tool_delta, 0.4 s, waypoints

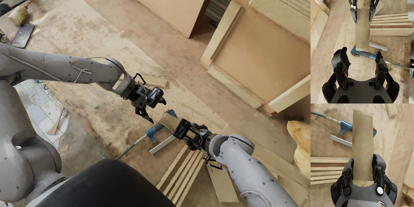R 134 774 148, -42 81 40, 53 -14 84, 54. L 10 741 226, 72 57 -40, -53 8 -84, 78. Camera 915, 0 94 34, 100 0 0

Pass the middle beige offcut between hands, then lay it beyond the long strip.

R501500500500500500459 L501503568500500500501
